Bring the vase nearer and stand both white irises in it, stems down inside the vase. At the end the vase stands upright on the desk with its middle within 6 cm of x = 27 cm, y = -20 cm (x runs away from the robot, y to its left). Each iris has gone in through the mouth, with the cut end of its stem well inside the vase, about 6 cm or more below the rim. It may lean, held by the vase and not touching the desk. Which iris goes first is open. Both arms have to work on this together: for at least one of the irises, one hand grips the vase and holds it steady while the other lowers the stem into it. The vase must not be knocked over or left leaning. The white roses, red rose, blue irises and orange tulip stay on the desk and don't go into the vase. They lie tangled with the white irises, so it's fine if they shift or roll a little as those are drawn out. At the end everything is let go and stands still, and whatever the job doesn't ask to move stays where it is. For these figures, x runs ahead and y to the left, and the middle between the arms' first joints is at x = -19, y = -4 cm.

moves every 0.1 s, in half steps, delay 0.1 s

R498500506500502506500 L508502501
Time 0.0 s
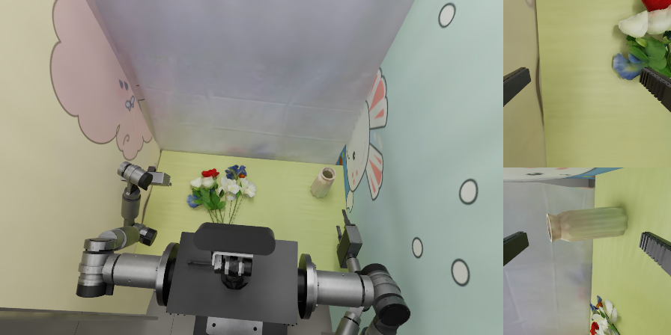C562 R602786345505540592498592460093e565749212 L410780381504596529600498491092e397765326

R495502510501502512500 L518508503498502500500
R494502521504506524500 L539512505494504498495
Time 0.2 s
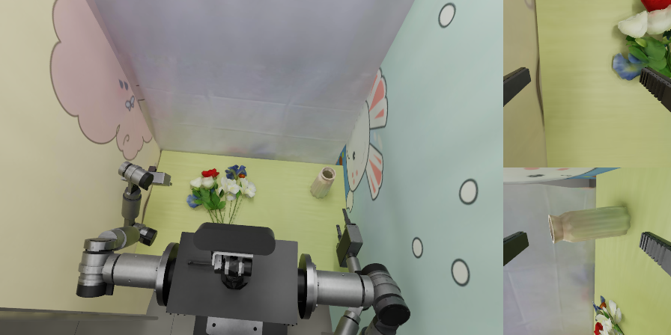C562 R602785347504539592494592461093e565750213 L410780382504596529599499490092e397765326

R492504531507510534500 L553516510492506499495
R489502541508512544500 L567520513490508499495
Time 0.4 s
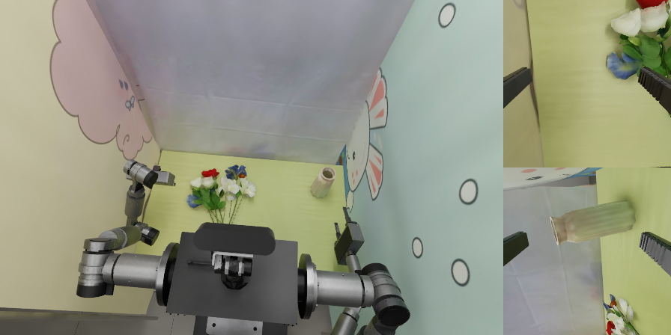C562 R602786349503538593482591463093e564753216 L415782383504596526599499488089e400764327

R486502547508516554500 L577522514490510499500
R486502549510516553500 L582522516490510501495
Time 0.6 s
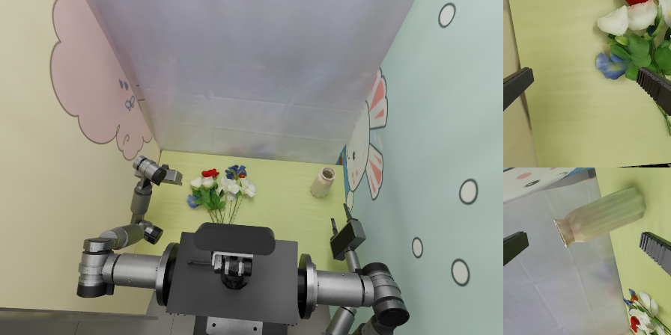C562 R601786354502535594463587468093e562756221 L423784384505597523599498484087e404763329

R488502549510516553500 L580522516490510501500
R488502551510516555500 L580520516490510499500
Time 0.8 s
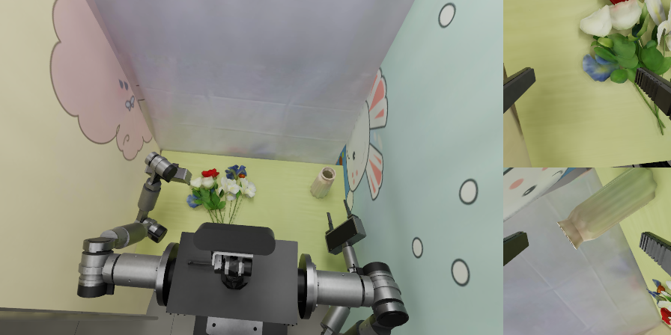C562 R600786360501532595443578475093e559759227 L432786386506598519598498479084e408762331

R486502551510516555500 L581520514490508499500
R488500551508516554500 L582522516490510499494
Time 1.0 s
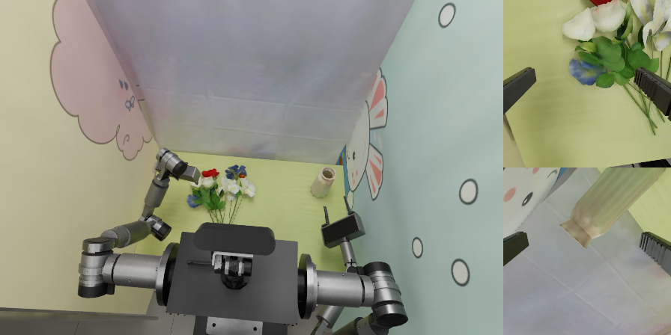C562 R598786365501528596426564482093e556761233 L440788388506599515597498476083e413760334

R488500551508516554500 L582522516490510499494
R488502549510516553500 L581520514490510499495
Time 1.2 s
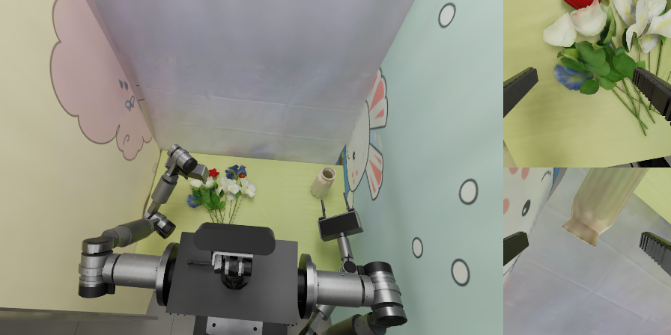C562 R597786371502524597413547489093e553762239 L449790390506599511596497472079e418758336

R488502549510516553500 L581520514488510499500
R489502543510514547500 L571518512490508499500
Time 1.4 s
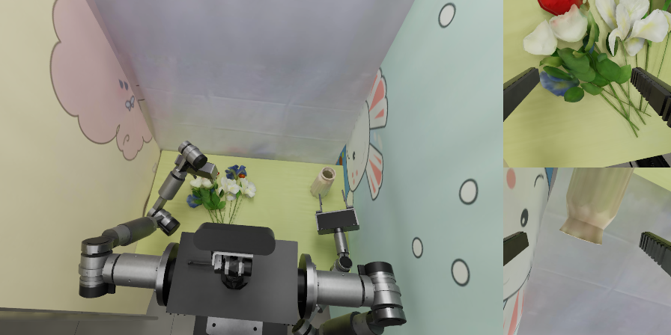C562 R596786376503521598404528497093e550762245 L458792392507600507595496468077e422754338

R491502537507510540500 L563516511492508499500
R494502525504506526500 L543512507494504500500
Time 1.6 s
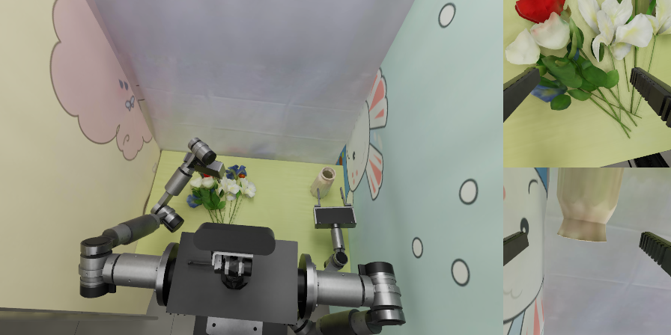C562 R595786381505518598401510503093e548762250 L465794393507600504593495465076e426751340

R495500514503504514500 L526508504496502500500
R496502506500502506500e509504493 L514506501
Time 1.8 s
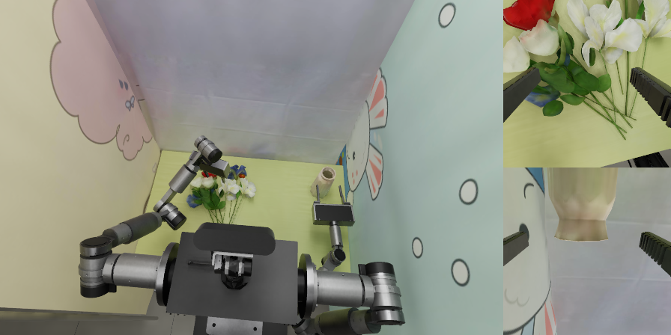C562 R595786383505517598400502505093e547762252 L469795394507600502593495463076e429748342

R498502500e513506487 L504504498
L500504498
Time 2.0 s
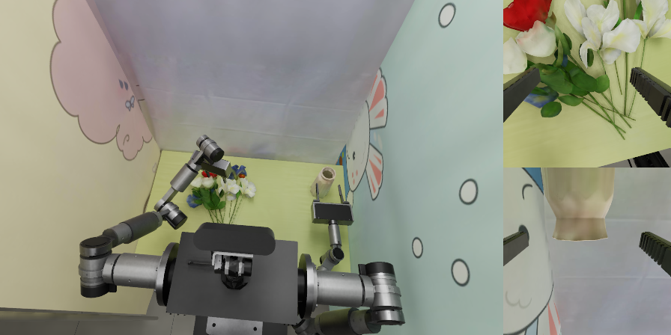C562 R594786384506517598400499506093e547762252 L470795394506600501593495463076e430748342

L500504498
L502504496
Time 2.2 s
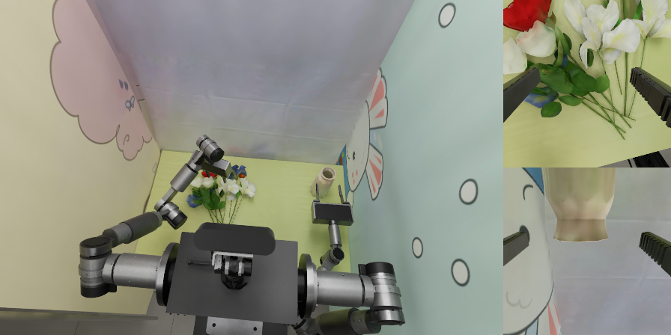C562 R594786384506517598400500506093e548763251 L470795394506600501593495463076e430748342

L502504496
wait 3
R503502512 L510504497500498498489
R506504524 L518508495500498500489
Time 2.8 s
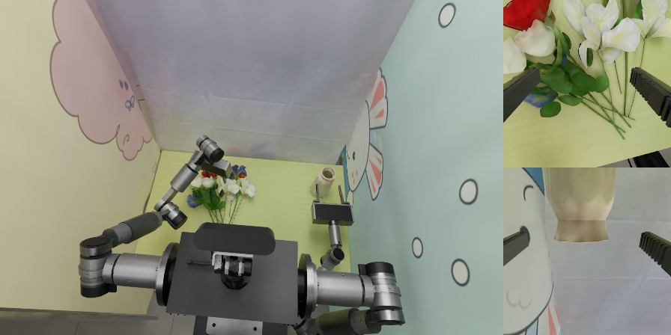C562 R594787384506517598400500506093e548763252 L470796394507600501593494463073e430748342

R508504544 L535516487498498500485
R509508557 L551524482498496500488
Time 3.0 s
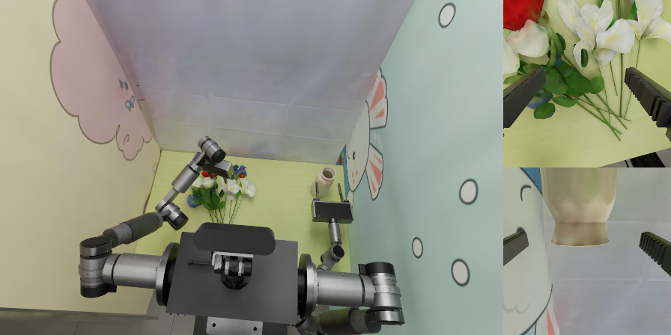C562 R595787388505517598400500506093e549764254 L473797393507600501593493464064e431748341

R507506558500500500488 L557526479498496500484
R504506554500500500488 L561528479498496500487
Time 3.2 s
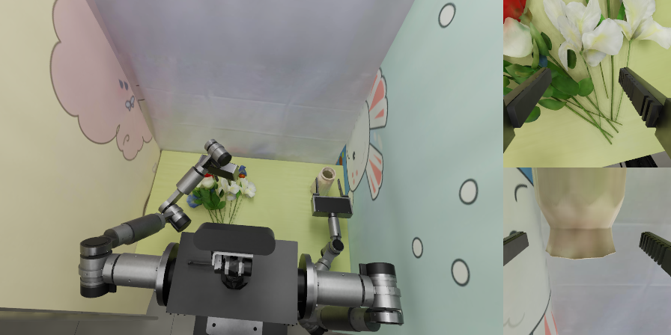C562 R595788394505517598400500505089e551766259 L479800391507600500594493466054e435748340

R503504536502500500494 L561530479498496500488
R502502520 L559530479498496500492
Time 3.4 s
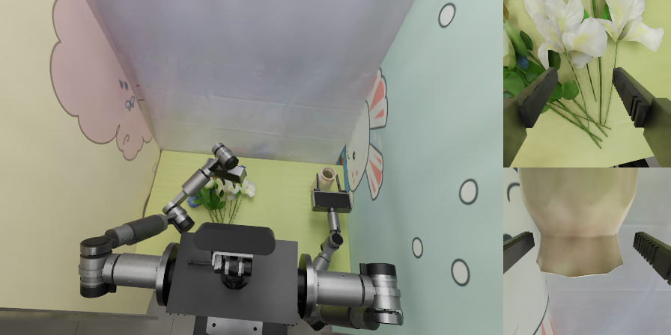C562 R596789399505517598400500505082e553767263 L486803389507600499594493467044e439747338

R501502510500500500460 L549532484498498500493
R500500502500500500460 L539536487500498500495
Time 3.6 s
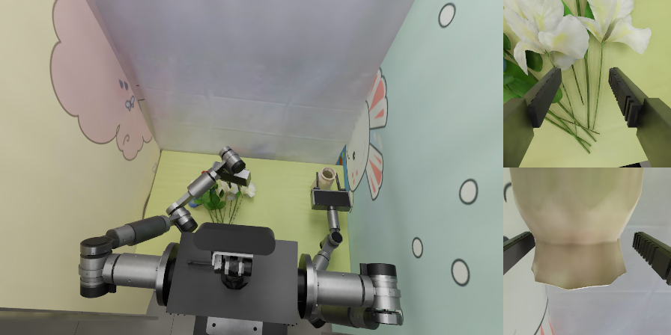C562 R596789401505517598400500505076e553768265 L492806387507600499595493469039e442746337

R500500500500500500460 L531540489
R500500500500500500460 L525540490
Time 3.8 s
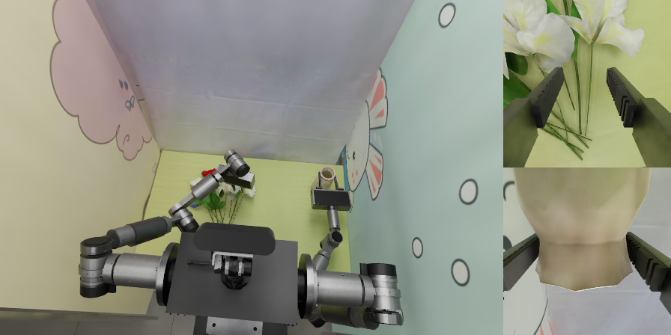C562 R596789401505517598400500505062e553768265 L495811386507600499595493469036e444746336

R500500500500500500460 L516528495
R500500500500500500460 L510518497e497494508
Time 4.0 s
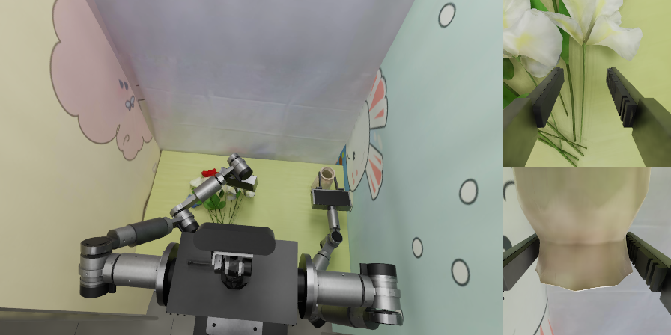C562 R596789401505517598400500505062e553768265 L498815385507600499595493469036e445746335

L506508498e493496509
hold
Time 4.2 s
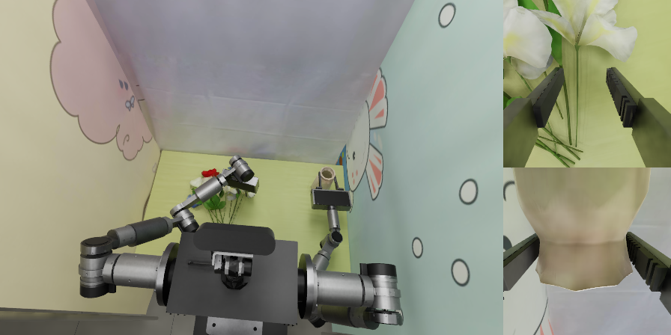C562 R596789401505517598400500505062e553768265 L499816384507600499595493469036e445746336

hold
hold
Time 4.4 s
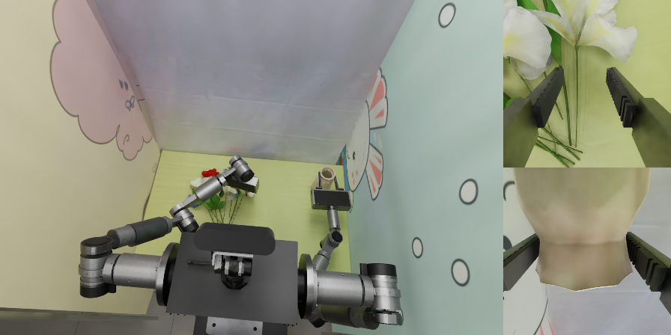C562 R596789401505517598400500505062e553768265 L499816384507600499595493469036e445745336

L494510502496504502495
L488520503494506502495
L492534503496504502491
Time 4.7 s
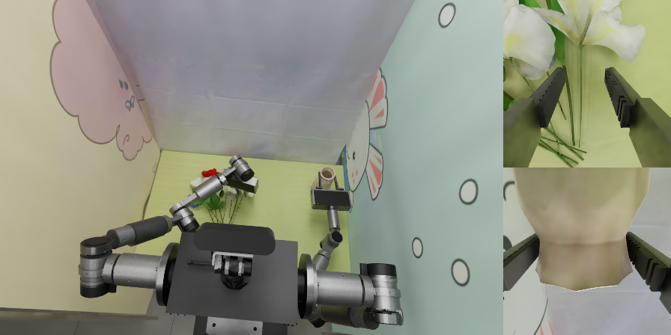C562 R596789401505517598400500505062e553768265 L498818384506600497594494468033e445744337

L496548498496502502491
L500542498498500500491
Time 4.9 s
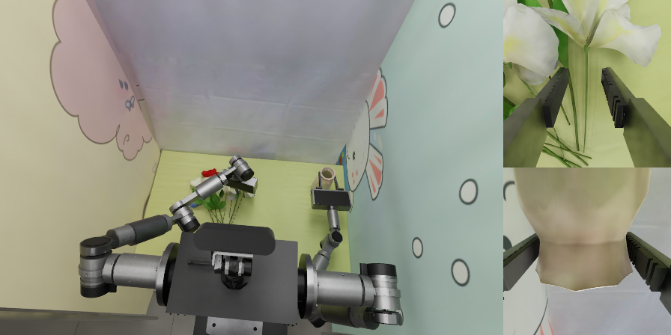C562 R596789401505517598400500505062e553768265 L497822385505600496594494467027e445743338

L502534500500500500493
L502524498
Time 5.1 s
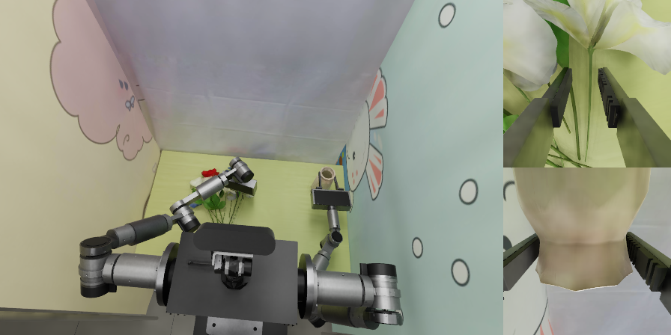C562 R596789401505517598400500505062e553768265 L497827385504600495594494467021e446743338

L502512498
L502506500500500498495
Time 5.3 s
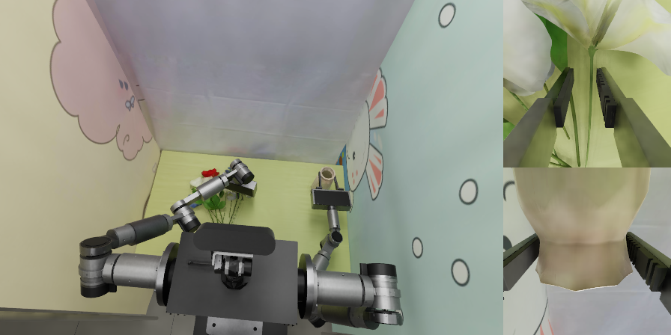C562 R596789401505517598400500505062e553768265 L497829384504600495594494467019e446742338

L500502500500500498495e493498507
L498500500500500500492e495496508
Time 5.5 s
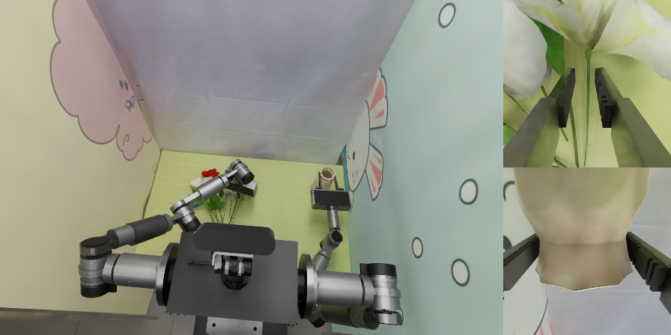C562 R596789401505517598400500505062e553768265 L497829384505600495594493467016e446742338

L498500500500500502493
L500500500500500500495
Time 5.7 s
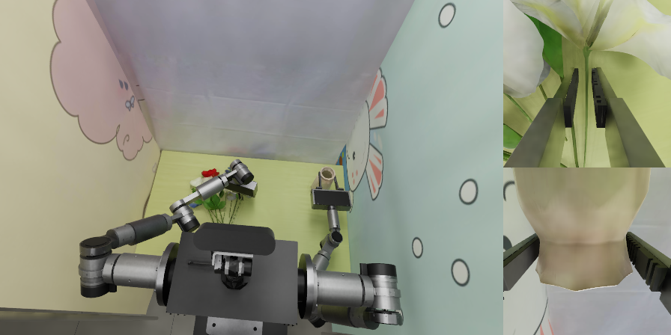C562 R596789401505517598400500505062e553768265 L497829384505600495594494467010e445742338

L500500500500500500495
L500500500500500500495
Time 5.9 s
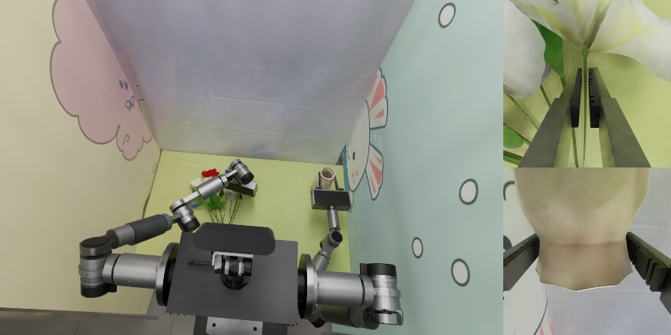C562 R596789401505517598400500505062e553768265 L497829384505600495594493467005e445742338

hold
hold
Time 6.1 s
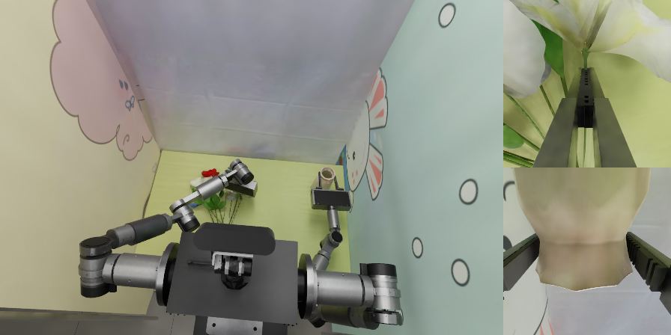C562 R596789401505517598400500505062e553768265 L497829384505600495594493467000e445742338

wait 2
L500500500500500500506
hold
L500494500504500500500
L500488502508500497500
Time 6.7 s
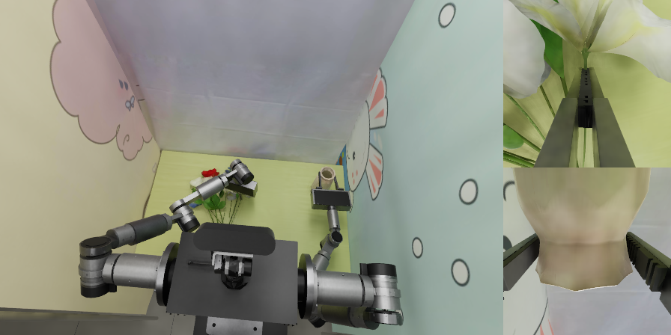C562 R596789401505517598400500505062e553768265 L498829384506600496594493467000e445743338

L500474506516500495500
L503462510523500492500
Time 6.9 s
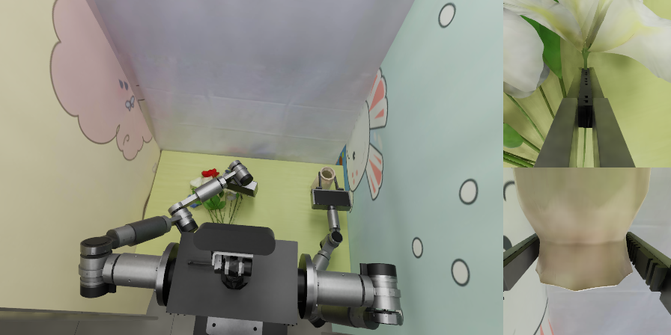C562 R596789401505517598400500505062e553768265 L499826385508600500594493466000e442747336

L503452512527500490500
L503442516529500490500
